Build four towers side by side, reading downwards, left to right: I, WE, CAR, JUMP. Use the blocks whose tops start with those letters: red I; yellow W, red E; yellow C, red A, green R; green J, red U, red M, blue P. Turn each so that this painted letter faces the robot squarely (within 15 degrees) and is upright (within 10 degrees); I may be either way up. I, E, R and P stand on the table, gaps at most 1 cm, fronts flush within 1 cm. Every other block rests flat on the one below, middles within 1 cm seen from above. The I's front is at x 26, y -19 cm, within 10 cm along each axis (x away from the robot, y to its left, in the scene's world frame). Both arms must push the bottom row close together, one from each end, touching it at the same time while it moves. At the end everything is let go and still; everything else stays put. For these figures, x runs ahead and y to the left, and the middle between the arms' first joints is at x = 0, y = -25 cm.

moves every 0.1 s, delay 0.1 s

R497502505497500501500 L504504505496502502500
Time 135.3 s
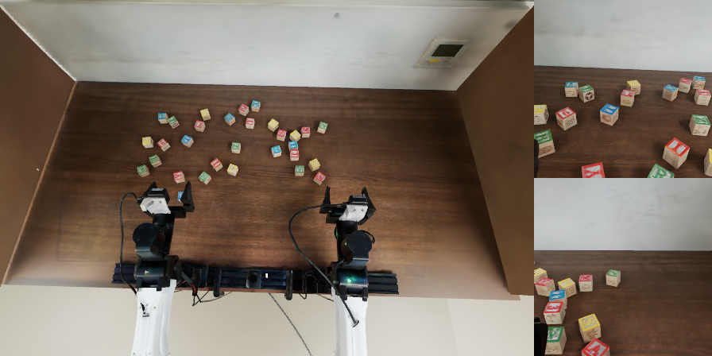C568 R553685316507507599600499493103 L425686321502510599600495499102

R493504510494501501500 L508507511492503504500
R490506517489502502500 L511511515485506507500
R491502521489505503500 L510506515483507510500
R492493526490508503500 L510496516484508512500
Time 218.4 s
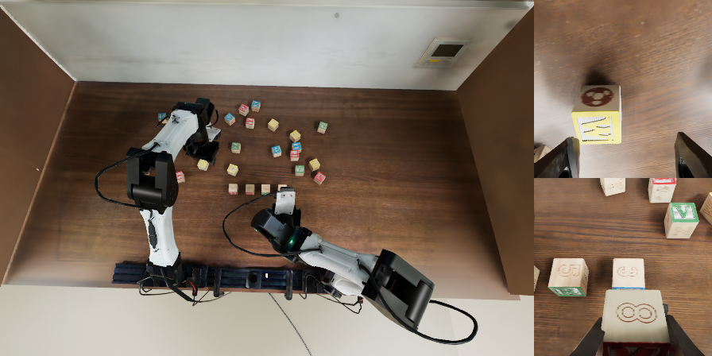C568 R509712314503562578600499497030 L442719352493599490595503469056

L487486501507535509500
L487486503504550509500
L487485503502557509500
L487484504501561510500
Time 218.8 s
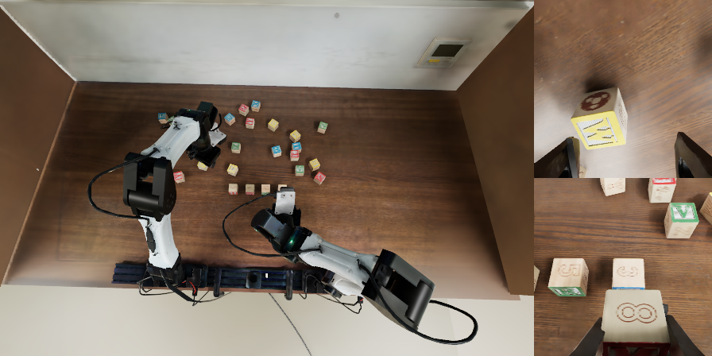C568 R509712314503562578600499497030 L441719352488599497577508437056

L488484504501563510500
L488485504500564511500
L488485503499565512500
L488485504498564514500
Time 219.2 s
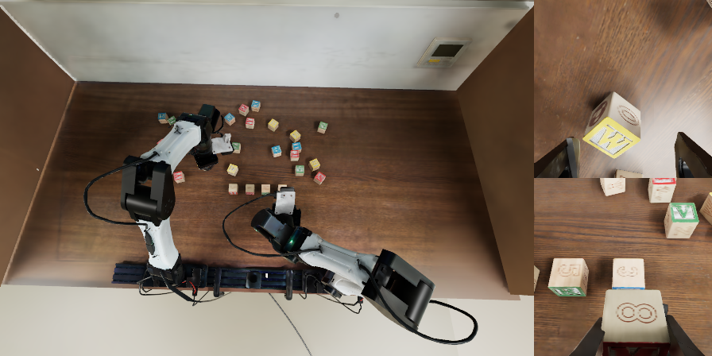C568 R509712314503562578600499497030 L441719352485599505527509404056

L489485504498564515500
L489485504499547512500
L488484503500529509500
L488485504502515507500
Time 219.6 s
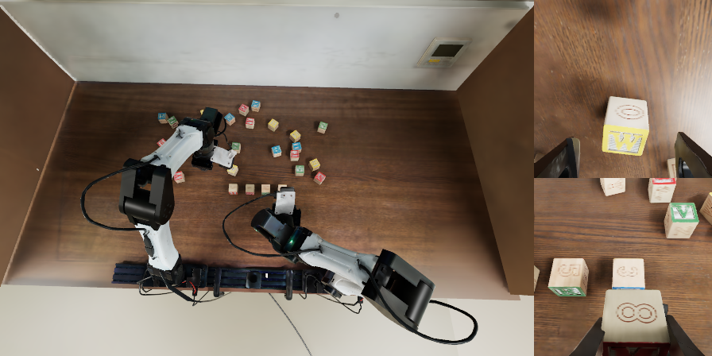C568 R509712314503562578600499497030 L440719352482598510478506403056

L489485504503508506500
L490485504504505505500
L490485504504503504500
L492488503503501503500
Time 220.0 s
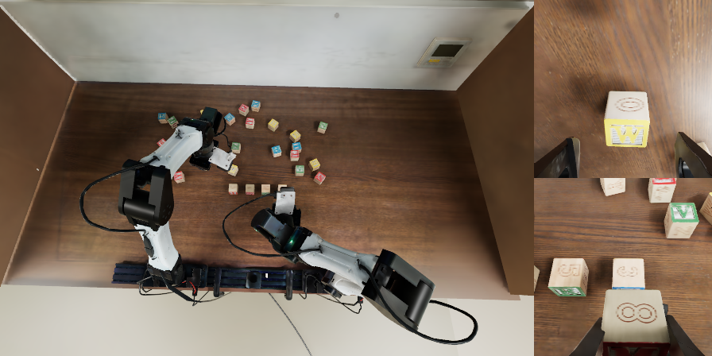C568 R509712314503562578600499497030 L439717352480597513471506404056

L494493502502500502500
L496498501
L498499500
hold
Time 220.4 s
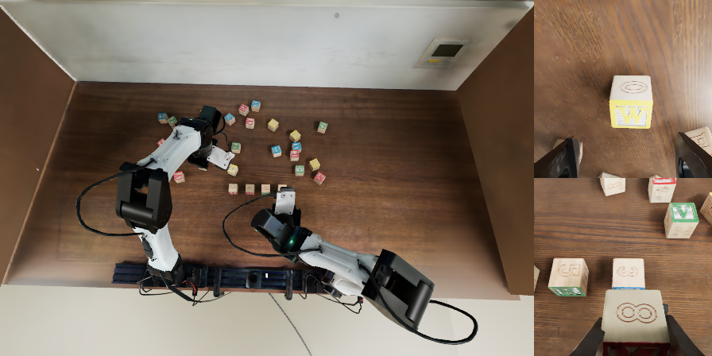C568 R509712314503562578600499497030 L438716353478597514470507405056

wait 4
R500501508506500500490 L498507500498500500500
R500502515512499500490 L496513500497500501500
R505506519515500496490 L495519500496501501500
R512512519515501490490 L495525500494501502500
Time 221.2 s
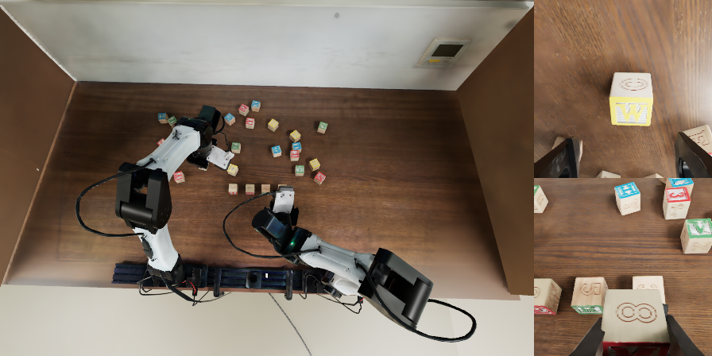C568 R505710318496551586600509499030 L438715353478596515470508405056

R515511521516503488490 L495532498492501502500
R517511521516503487490 L497536498491501502500
R517512519514503486490 L498533499493501502500
R517514518513503485490 L498529499494501501500
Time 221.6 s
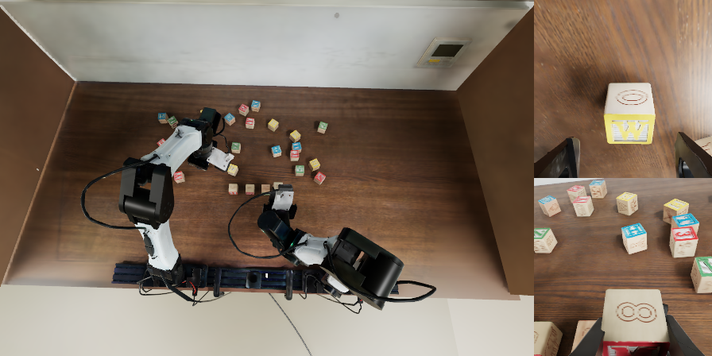C568 R505710326497531595599511500030 L437722353477597511470503405056

R515513511507503486490 L498524498495501501500
R514514504500502486490 L498522497494501501500
R511507501499502491490 L498520496495501501500
R509503502500503495490 L499518497495500501500
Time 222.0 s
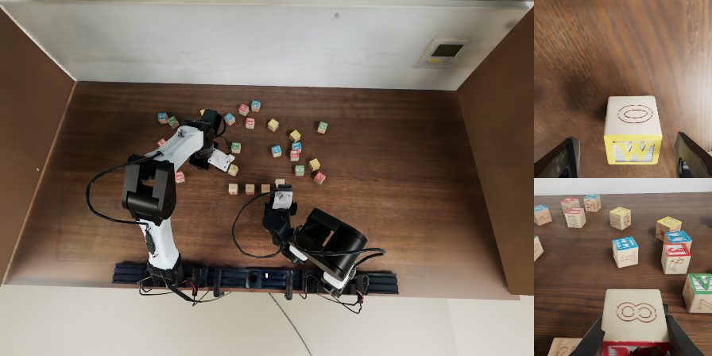C568 R507713328499525597600502500030 L437724353477597510469502405056

R509503502500503496490 L499516497496500501500
R509503502500503496490 L499515497496500501500
R507509501499502497490 L498515497496500501500
R505513500 L499515497496500501500
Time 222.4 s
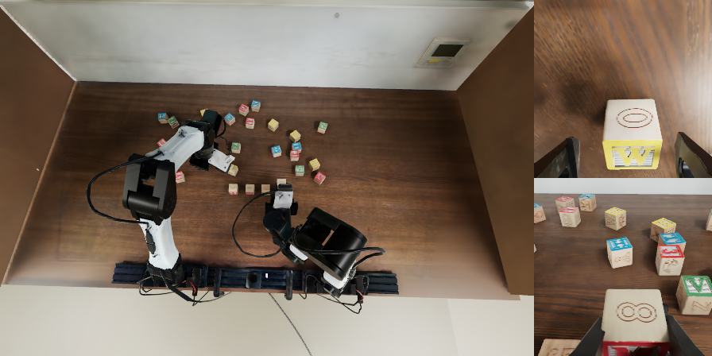C568 R508714329502525597600500498030 L437725353477597509469501405056

R503513500 L499512498497500501500
R502511500 L499506499
R501509500
R501510500
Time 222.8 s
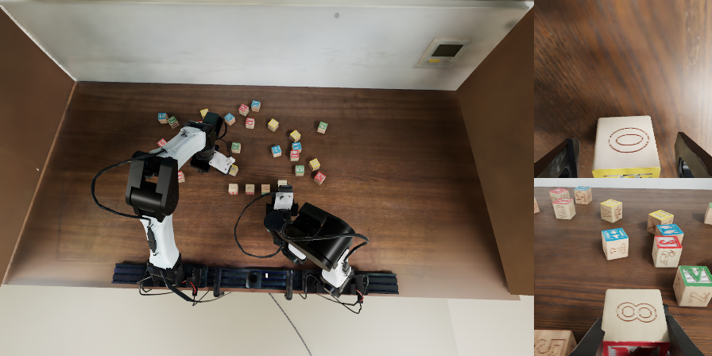C568 R509717329502526597600499498030 L437728353476597507469499405056

R501509500
R501508500500500500490
R500507501
R501506500
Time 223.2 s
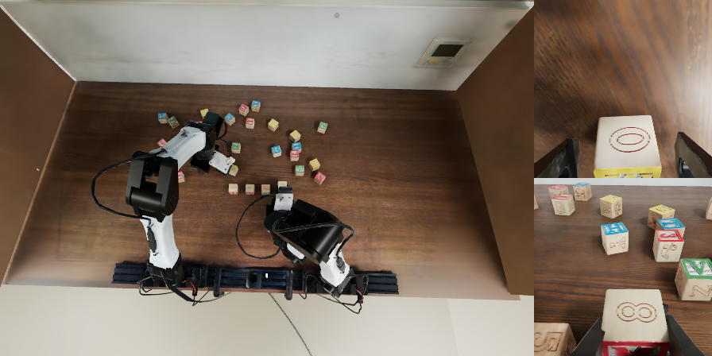C568 R509720329502525597600499498030 L437728353476597507469499405056

R500504500
hold
hold
hold
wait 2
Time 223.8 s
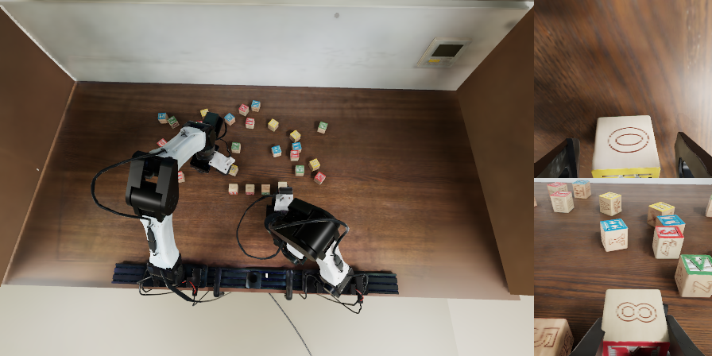C568 R509720329502525597600499498030 L437728352476597506469499405056

R500501501500500500515 L500500500500500500465
R500501501500500500515 L500500500500500500465
R500501501500500500510 L500500500500500500484
R499499501 L500500500500500500491
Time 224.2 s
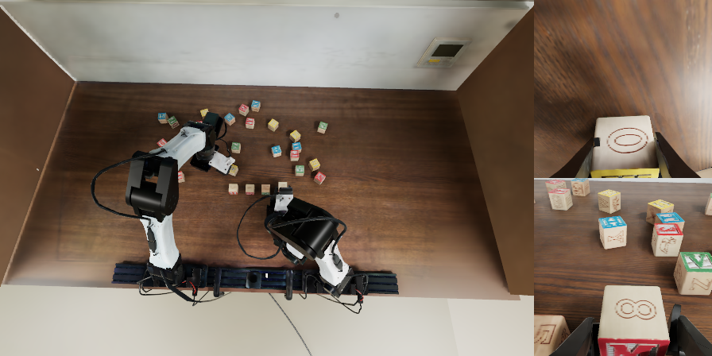C568 R509721329503526597600498498043 L437728352476597506469499405030

R498498501 L500500500500500500491
R499498501 L500500501500500500491
R498488501 L500490501501500499490
R498477501 L500480501503500499490
R497462502503500504500 L501465502507500498490
R497454502506500507500 L502449504511500497490
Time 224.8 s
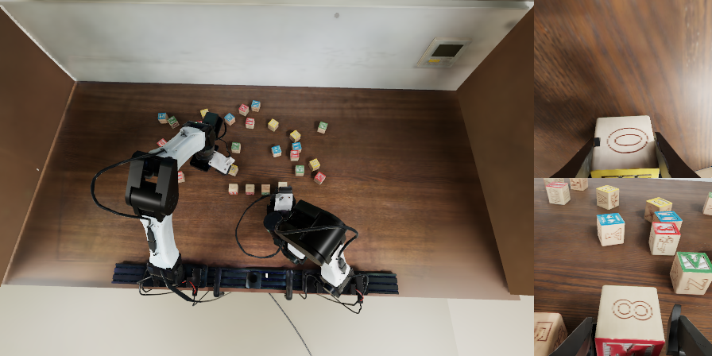C568 R509717328503527596600496498043 L436727352476597506469498405030

R498454498504500506500 L504448499512497495490
R499454494503500504500 L505457492511493493490
R497461496504500505500 L505474490506493494490
R501471498501502507500 L509482486506488491490
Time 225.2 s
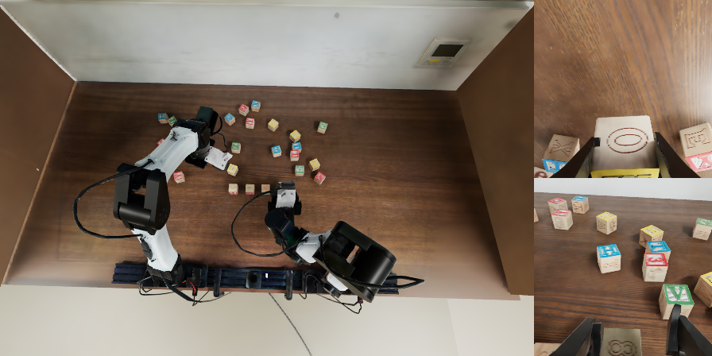C568 R511704327503526597600498497043 L436715352478596516472510405030

R505483498495503506500 L514483484508483487490
R509482500492504511500 L519480481510480484490
R508479504491506516500 L524478485513478482490
R507482507488506519500 L527480484513477481490
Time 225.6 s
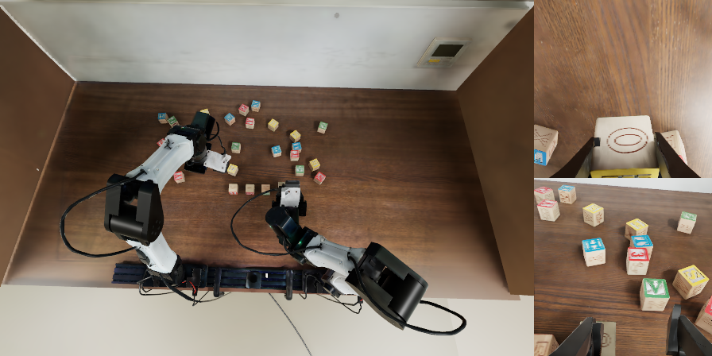C568 R517704325509538592600493493043 L438713346485597519489518402030

R505486508487506520500 L529484483512476481490
R503488509486506520500 L531486482511477480490
R502490509486506519500 L530486482511476480490
R502492509485506519500 L530487482510476480490
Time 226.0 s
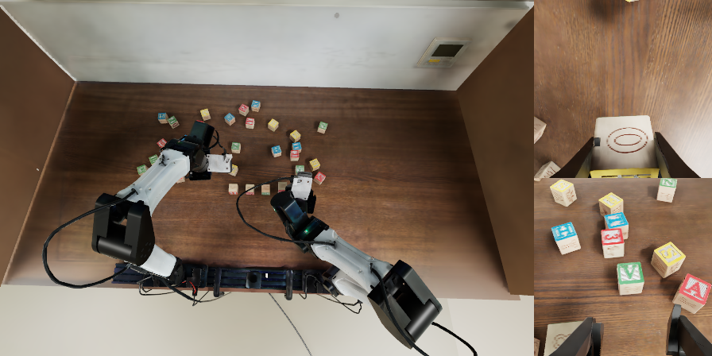C568 R523704327514557581599500483043 L443711340494596528514529405030

R502493509485505518500 L530487483510476480490
R502495509485505517500 L530488483510476480490
R501498509484505516500 L529489483510476480490
R501500510483505515500 L528490483510476480490
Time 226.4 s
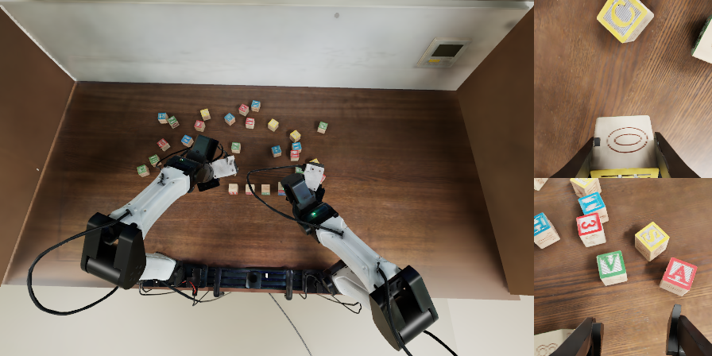C568 R529704328514573567596507473043 L451710335502592538538534414030

R501500510483505515500 L526490483510476480490
R501500511483505514500 L525491484510475481490
R500501510483505514500 L523491485510475482490
R500501511484505514500 L522492486510474482490
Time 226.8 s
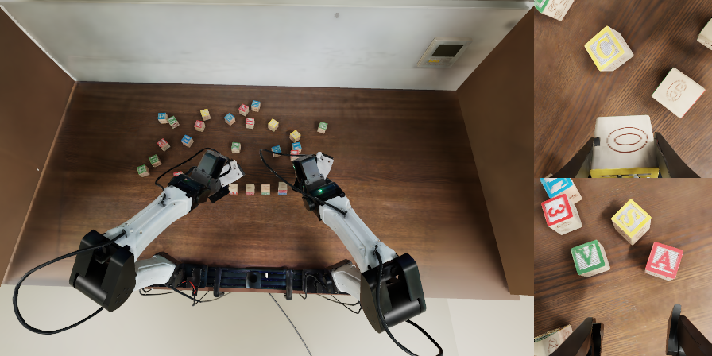C568 R533707331511587548593509463043 L459710329509587548560533427030

R501501511484505514500 L520492486510473482490
R501502511484505513500 L519491487510473482490
R501502512484505513500 L518491488511472482490
R501503512484505512500 L518492489512472482490
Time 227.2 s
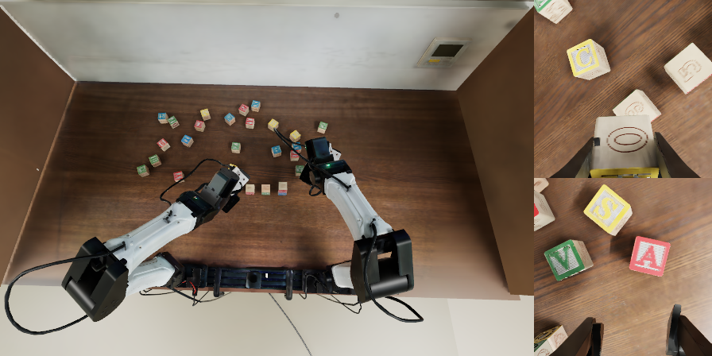C568 R538710333505596528588509453043 L467710324511581557578528444030

R502503512484505512500 L517492489512472482490
R502503512484505512500 L515492490512472481490
R502504512484505511500 L515493491512471481490
R498501511491502509500 L508495495509478486490
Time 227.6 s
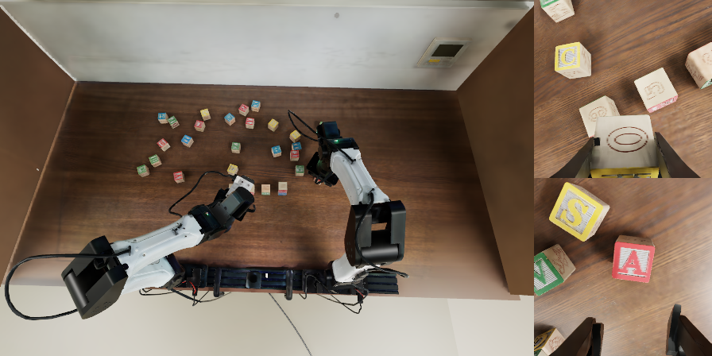C568 R542712335499600506583505444043 L474710319510574567592519465030

R497501510492502508500 L507497496508479487490
R497500507491502508500 L508496497509481488490
R499502509492503508500 L511497495508482488490
R498501507495502506500 L508493499507486490490
